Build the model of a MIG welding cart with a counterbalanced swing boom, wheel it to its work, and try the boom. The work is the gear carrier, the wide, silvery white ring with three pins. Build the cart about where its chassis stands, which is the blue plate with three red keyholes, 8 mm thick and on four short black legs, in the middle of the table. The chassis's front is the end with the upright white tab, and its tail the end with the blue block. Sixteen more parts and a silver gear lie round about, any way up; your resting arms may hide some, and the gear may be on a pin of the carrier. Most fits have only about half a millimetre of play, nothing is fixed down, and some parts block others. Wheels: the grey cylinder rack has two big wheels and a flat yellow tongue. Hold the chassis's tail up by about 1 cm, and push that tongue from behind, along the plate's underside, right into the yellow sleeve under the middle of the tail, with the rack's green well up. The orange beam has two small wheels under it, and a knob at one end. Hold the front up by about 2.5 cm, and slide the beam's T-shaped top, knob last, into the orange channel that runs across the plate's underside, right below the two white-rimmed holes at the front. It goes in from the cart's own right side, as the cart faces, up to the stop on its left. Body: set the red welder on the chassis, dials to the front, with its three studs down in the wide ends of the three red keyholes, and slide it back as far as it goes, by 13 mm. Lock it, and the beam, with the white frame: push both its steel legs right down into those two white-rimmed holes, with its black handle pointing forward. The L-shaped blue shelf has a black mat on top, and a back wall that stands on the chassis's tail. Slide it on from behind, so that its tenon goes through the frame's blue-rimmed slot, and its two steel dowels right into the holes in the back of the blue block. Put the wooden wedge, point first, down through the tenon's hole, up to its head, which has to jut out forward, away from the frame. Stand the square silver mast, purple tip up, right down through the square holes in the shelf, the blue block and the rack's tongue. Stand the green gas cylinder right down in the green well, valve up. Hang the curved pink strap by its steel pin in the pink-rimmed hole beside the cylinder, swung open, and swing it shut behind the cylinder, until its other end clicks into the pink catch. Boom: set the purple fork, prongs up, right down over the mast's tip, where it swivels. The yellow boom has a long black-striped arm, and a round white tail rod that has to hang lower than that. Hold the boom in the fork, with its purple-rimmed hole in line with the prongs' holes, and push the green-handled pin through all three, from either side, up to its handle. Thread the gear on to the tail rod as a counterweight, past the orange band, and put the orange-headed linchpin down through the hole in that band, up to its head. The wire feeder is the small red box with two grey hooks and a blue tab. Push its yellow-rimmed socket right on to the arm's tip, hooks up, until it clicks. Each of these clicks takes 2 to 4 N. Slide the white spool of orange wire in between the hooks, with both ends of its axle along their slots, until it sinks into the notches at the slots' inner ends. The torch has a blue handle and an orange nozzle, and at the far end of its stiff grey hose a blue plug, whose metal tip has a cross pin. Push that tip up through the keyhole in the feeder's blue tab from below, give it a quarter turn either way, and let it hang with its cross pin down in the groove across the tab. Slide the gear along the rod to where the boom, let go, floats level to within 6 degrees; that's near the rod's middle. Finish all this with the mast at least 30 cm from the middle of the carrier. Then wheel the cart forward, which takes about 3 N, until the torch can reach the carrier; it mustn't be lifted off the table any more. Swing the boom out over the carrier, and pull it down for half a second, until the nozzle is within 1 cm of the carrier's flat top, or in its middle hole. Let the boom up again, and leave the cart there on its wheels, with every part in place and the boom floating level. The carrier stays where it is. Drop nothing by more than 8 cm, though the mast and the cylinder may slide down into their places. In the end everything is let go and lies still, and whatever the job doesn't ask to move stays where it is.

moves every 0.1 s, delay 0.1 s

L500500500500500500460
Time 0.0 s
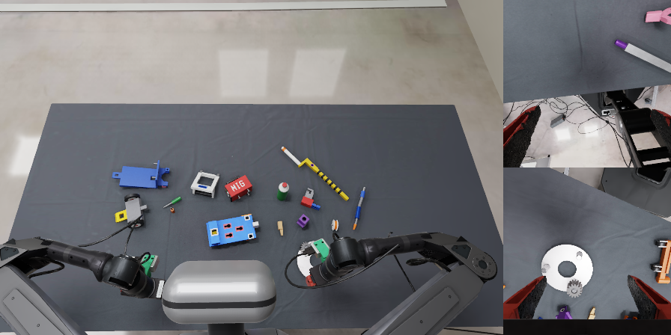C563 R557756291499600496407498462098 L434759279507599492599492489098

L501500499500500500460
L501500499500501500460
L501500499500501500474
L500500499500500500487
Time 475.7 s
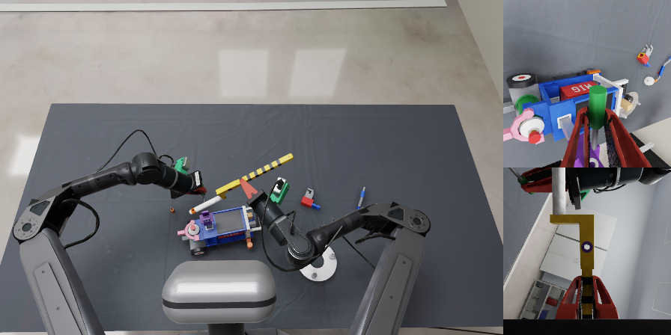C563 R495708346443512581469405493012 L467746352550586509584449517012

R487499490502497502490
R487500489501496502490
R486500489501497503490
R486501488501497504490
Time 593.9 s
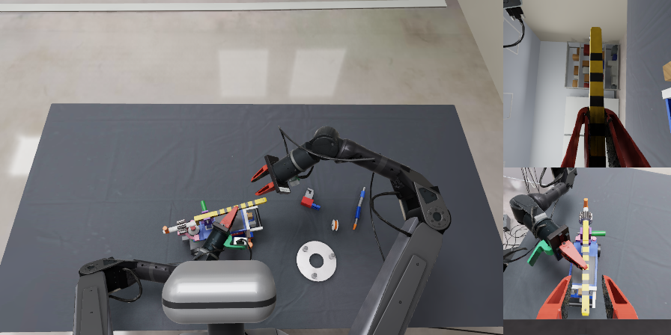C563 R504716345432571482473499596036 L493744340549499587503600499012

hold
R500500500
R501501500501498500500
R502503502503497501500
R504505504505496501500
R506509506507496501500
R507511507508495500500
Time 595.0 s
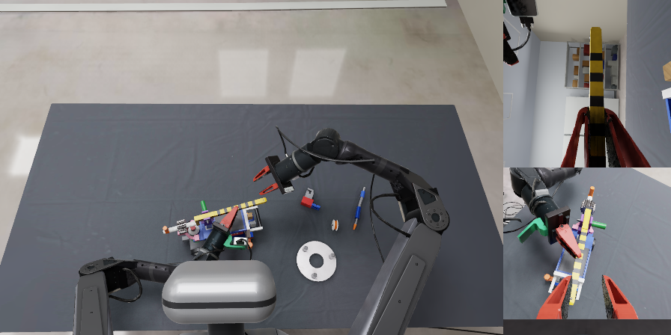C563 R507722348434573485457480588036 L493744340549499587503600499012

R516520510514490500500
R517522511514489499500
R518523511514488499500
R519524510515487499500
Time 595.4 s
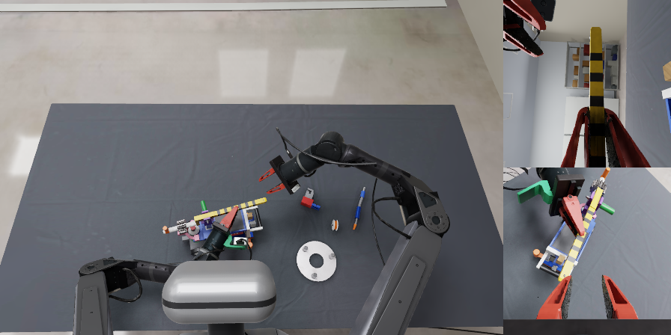C563 R513729351436576489443463573036 L493744340549499587503600499012

R521526510515487498500
R522527510516486497500
R523527510516485497500
R524528509516484497500
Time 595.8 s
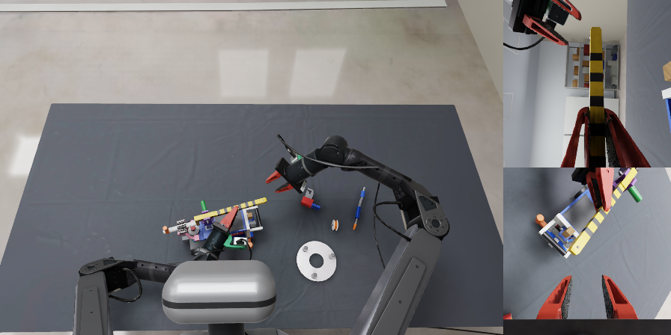C563 R518738355440580493430451552036 L493744340549499587503600499012

R526529509515484496500
R526530507515484496500
R527530507515483495500
R528530506515483495500
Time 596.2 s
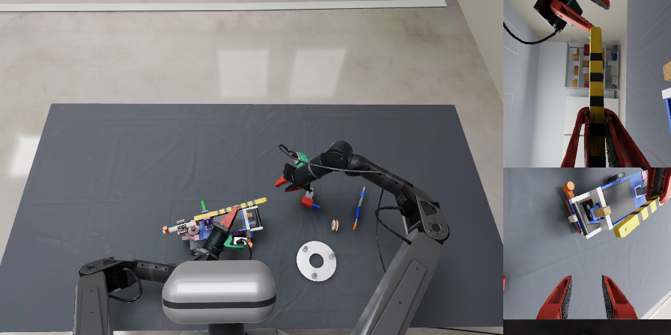C563 R528750358446584498417446515036 L493744340549499587503600499012

R528529506514482494500
R529529504513482494500
R529529504513482494500
R529529503512482494500
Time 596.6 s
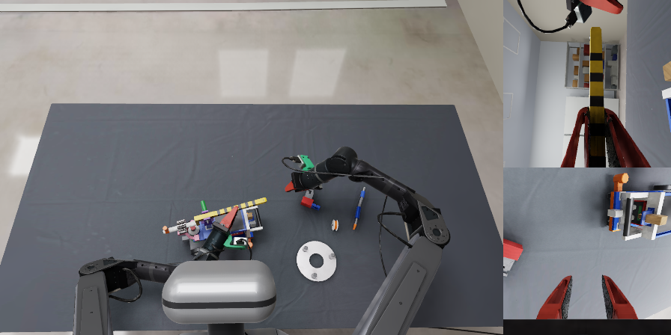C563 R538761360452588502414453480036 L493744340549499587503600499012

R529528502512482493500
R529526501511482493500
R529525499510482493500
R529525499509483493500
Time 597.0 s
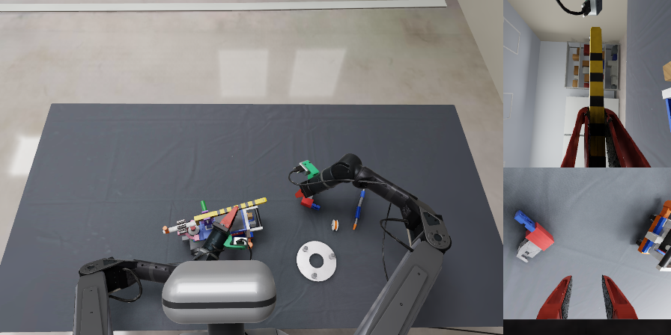C563 R546770361458591505419465452036 L493744340549499587503600499012

R528523499508483493500
R527522499507484493500
R525520499506485493500
R524519498505486493500
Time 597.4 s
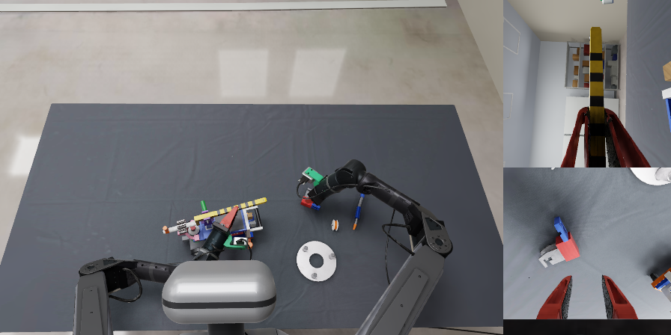C563 R557780361466594507434482427036 L493744340549499587503600499012

R523517497505486494500
R521516497505488495500
R520514498504490495500
R518512498503490495500
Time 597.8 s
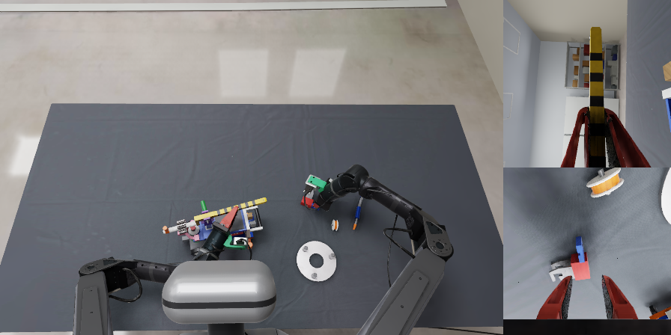C563 R564786360472596507450492414036 L493744340549499587503600499012

R514509498502492496500
R512508498502494497500
R511506499501496498500
R508504499
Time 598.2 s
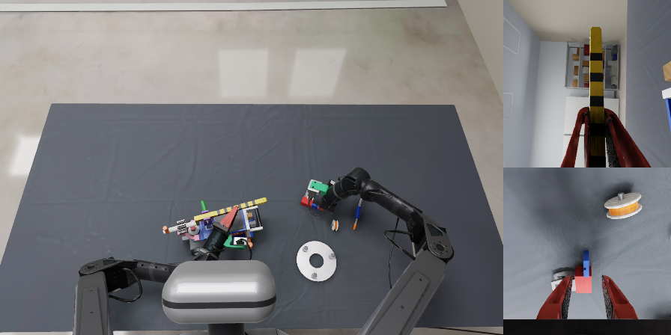C563 R568789360476597508460497409036 L493744340549499587503600499012

R506502500
R504502499
R504501499
R503501499
R503501500
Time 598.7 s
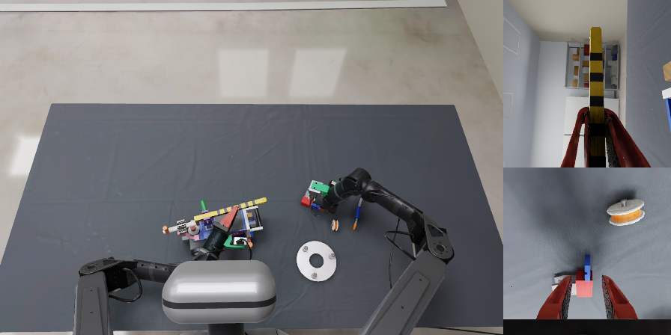C563 R569790359476597508460497408036 L493744340549499587503600499012

R502501500
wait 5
R499506500
R498511500501499499500
R496515500
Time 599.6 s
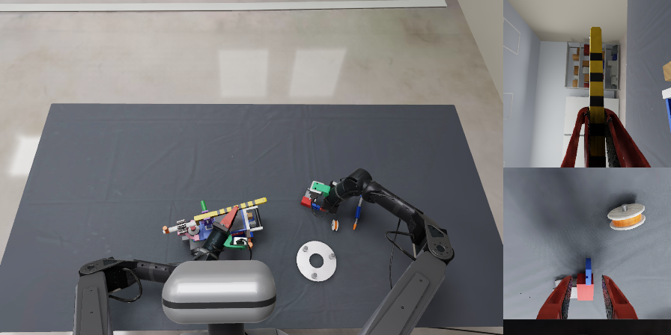C563 R570791359477597508460498408036 L493744340549499587503600499012

R494512500
R493512501
R493513502
R493515501
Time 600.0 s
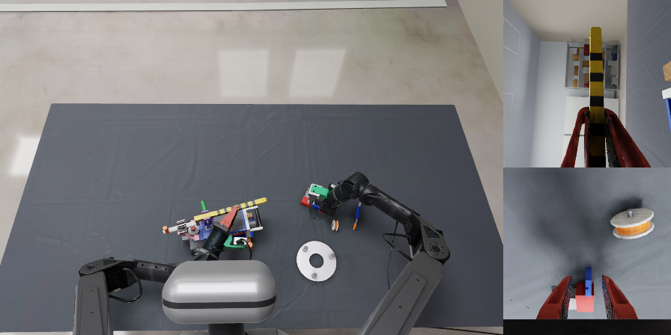C563 R570796359478597508460498408036 L493744340549499587503600499012

R493512501
R494508501
R495505502
R496503501
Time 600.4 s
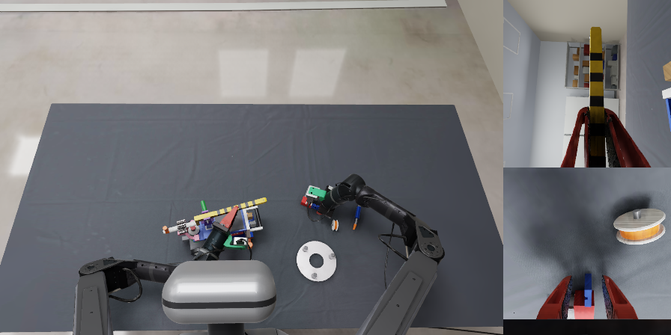C563 R569800359478597508460498408036 L493744340549499587503600499012

R497501501
R497500501500499501464
R497500501500499501464
R496500500500500500477
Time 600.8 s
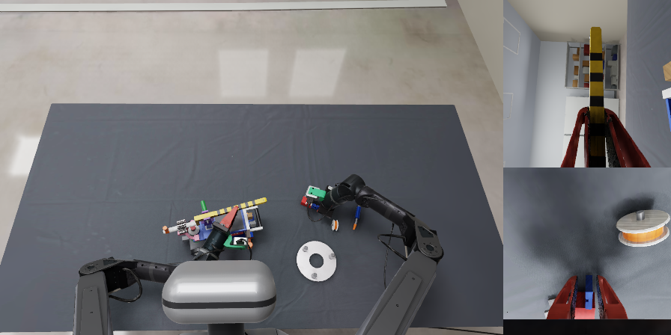C563 R569801360478597508461498408014 L493744340549499587503600499012

R496500500
R497500500
R497500500
hold
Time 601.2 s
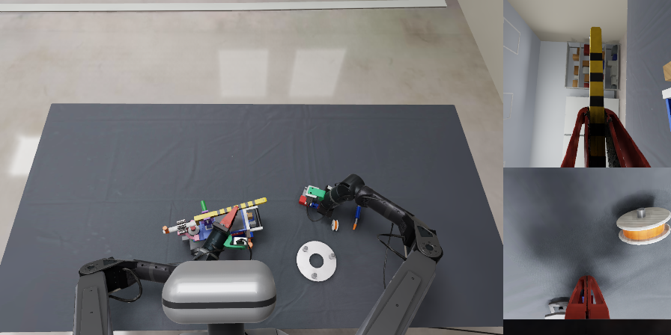C563 R569801360478597508460498408000 L493744340549499587503600499012

R499495500
R500491500
R501482500
R501472501
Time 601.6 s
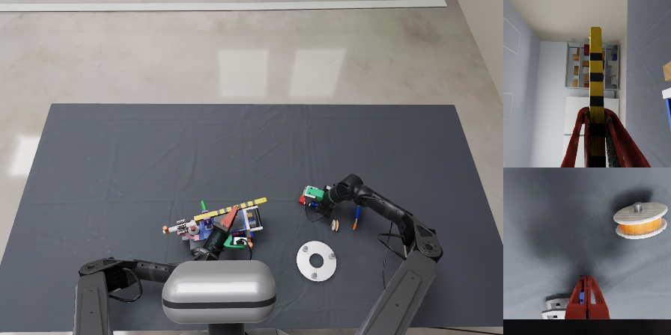C563 R567799359477597507462498408000 L493744340549499587503600499012

R503466501
R503465501
R504478501
R503491501
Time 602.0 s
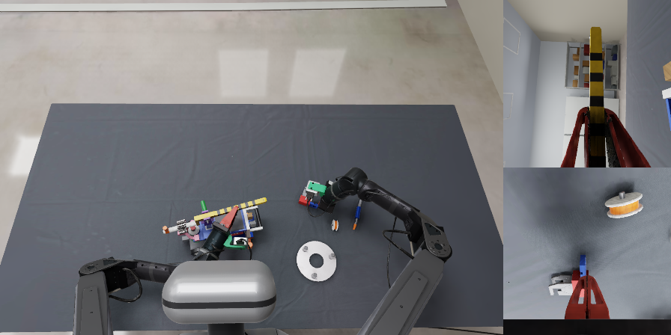C563 R567788360477597508462498408000 L493744340549499587503600499012

R502498500
R502499499
R502500499
R502500499
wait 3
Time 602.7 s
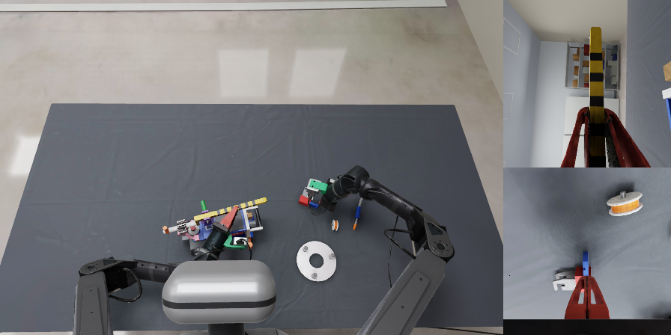C563 R568786360477597508461499408000 L493744340549499587503600499012

R500499500500500500534
R500499500500500500534
R500500500500500500525
R500500500500500500507
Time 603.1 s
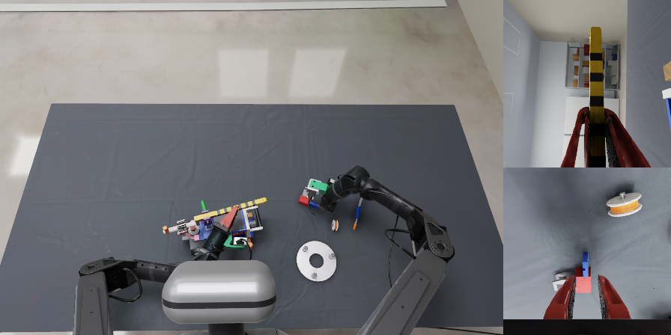C563 R568786360477597508461499408030 L493744340549499587503600499012

hold
hold
hold
hold
R499500500
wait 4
R502504499
R507511498
R510513497
R509510498
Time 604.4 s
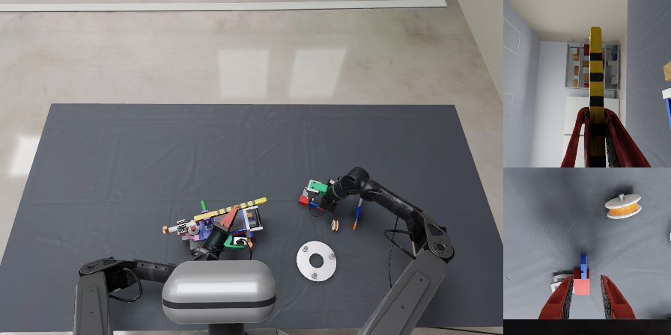C563 R568788359477597507462498408033 L493744340549499587503600499012

R506504501
R503501502
R502501502
R502501502
R502501501
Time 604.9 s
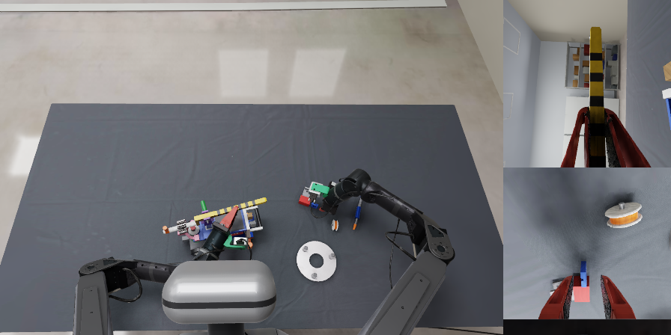C563 R569790359477597507461498408033 L493744340549499587503600499012

hold
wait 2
R500506501500501501500
R498511501
R496515500
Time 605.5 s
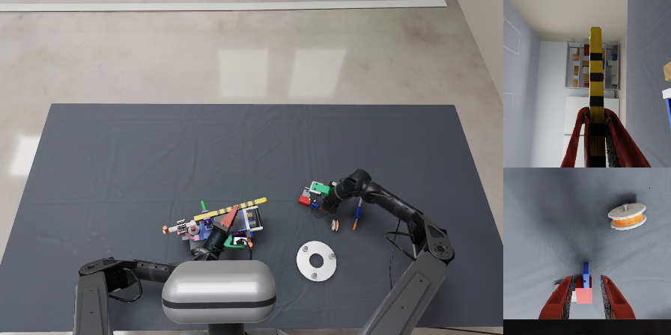C563 R570791359477597508460498408033 L493744340549499587503600499012

R495512500
R493512501
R494513502
R493515501
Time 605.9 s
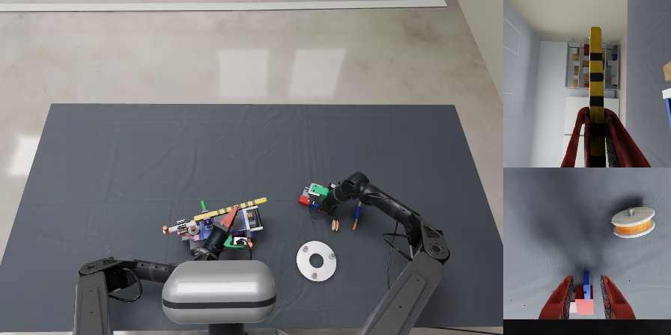C563 R570796360477597508459498409033 L493744340549499587503600499012

R493511500
R494507500
R496505501
R497503501
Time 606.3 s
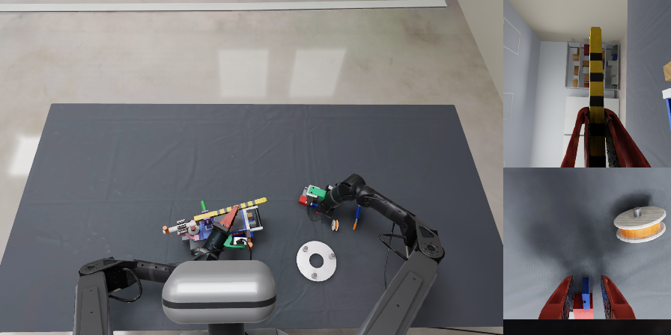C563 R569800360477597508460498409033 L493744340549499587503600499012

R496502500
R497501500500499500467
R497500500500499500467
R497500500500499500480
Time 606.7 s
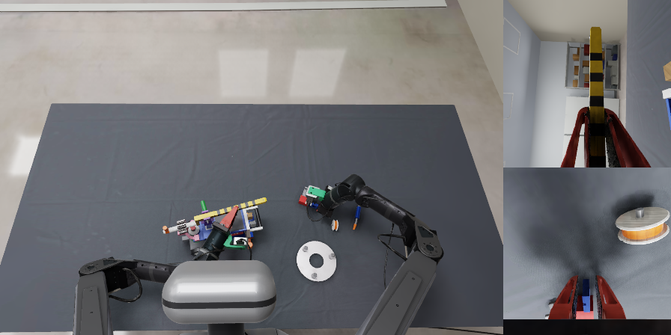C563 R569801360477597508460498408011 L493744340549499587503600499012

R497500500
R497500500
hold
hold
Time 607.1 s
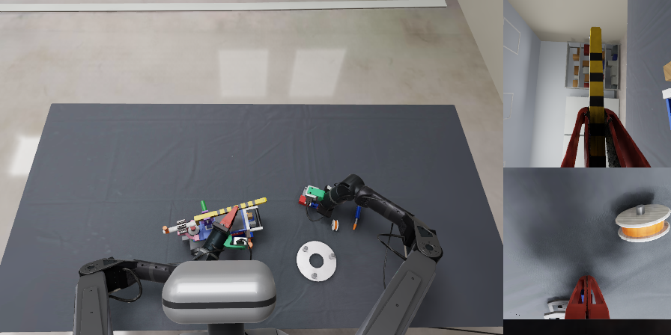C563 R568801360477597508460498408000 L493744340549499587503600499012

R500495500
R500491500
R500481500
R500472500
R502466500
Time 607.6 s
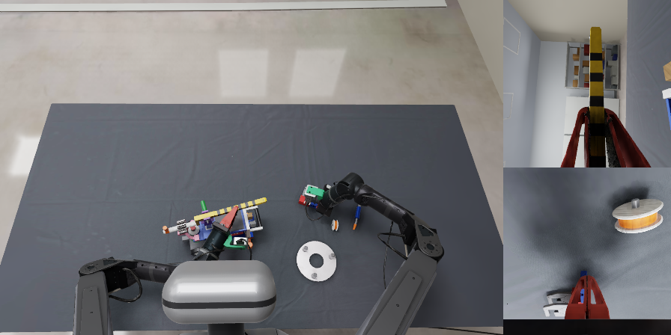C563 R567797360477597508462498408000 L493744340549499587503600499012

R503465500
R502478501
R501491500
R501499498
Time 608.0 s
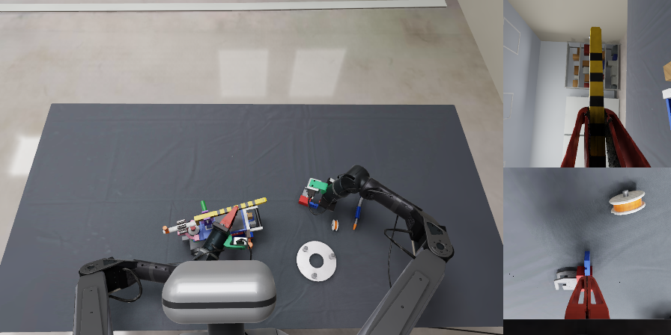C563 R567786361477597509461499408000 L493744340549499587503600499012

R501500498
R501500498
R501500498
R501500498
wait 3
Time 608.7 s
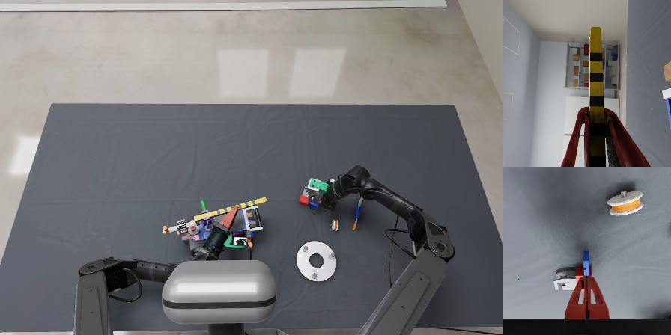C563 R567786360477597508461499408000 L493744340549499587503600499012

hold
R500500500500500500534
R500500500500500500534
R500500500500500500525
R500500500500500500507
hold
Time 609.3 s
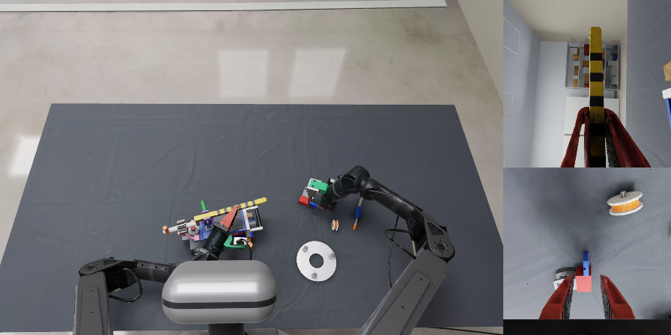C563 R567786360477597508461499408033 L493744340549499587503600499012

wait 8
R503503499
R508510497
R510513497
R507509498
R504503501
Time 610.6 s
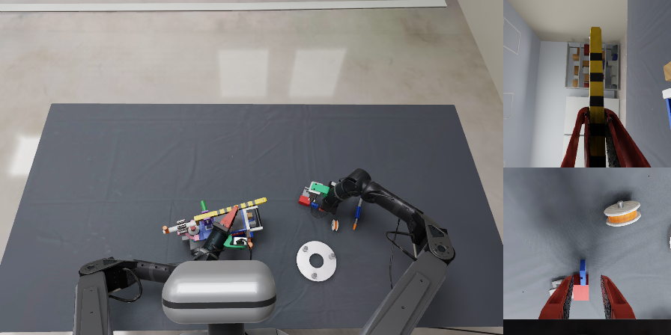C563 R569789358477597507461497408033 L493744340549499587503600499012

R502500503
R502500503
R502500503
R501500502
hold
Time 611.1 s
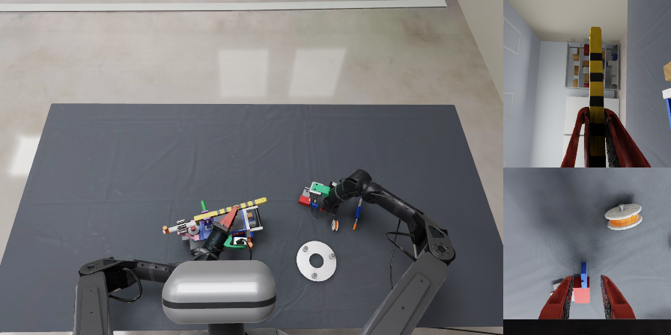C563 R570790359477597507461498408033 L493744340549499587503600499012

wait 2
R499506501
R497511502
R496516501
R494512500
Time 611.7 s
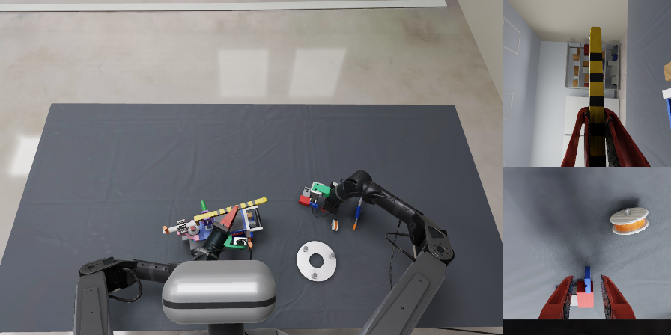C563 R571792359477597508460499408033 L493744340549499587503600499012

R494512500
R494514501
R494516500
R494512499
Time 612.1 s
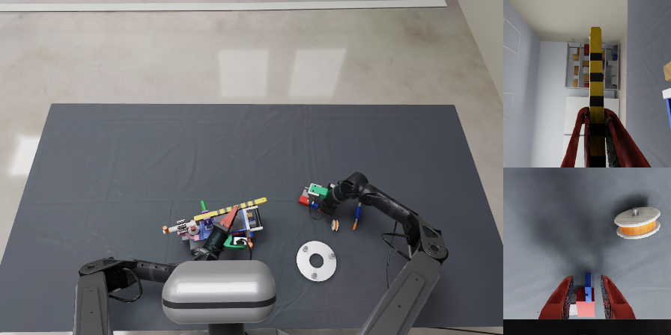C563 R570797360477597508460499408033 L493744340549499587503600499012

R495508499
R496507500
R496505500
R497502499
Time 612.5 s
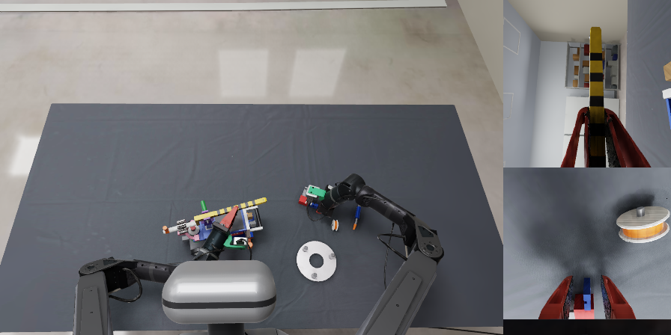C563 R569800360477597508460498408033 L493744340549499587503600499012

R497501500499500500467
R498500499499500500467
R497500499500500500480
R497500499
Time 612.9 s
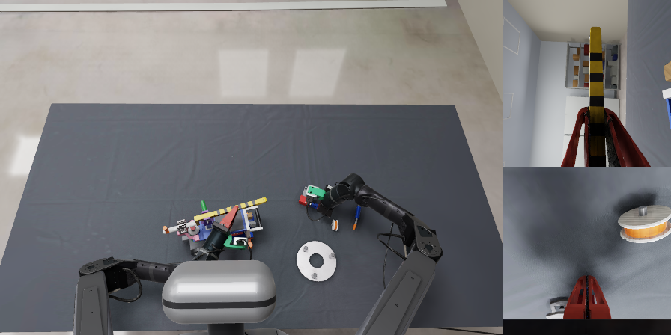C563 R568801360477597508460498408001 L493744340549499587503600499012

hold
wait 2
R499496500
R500492500
R501481500
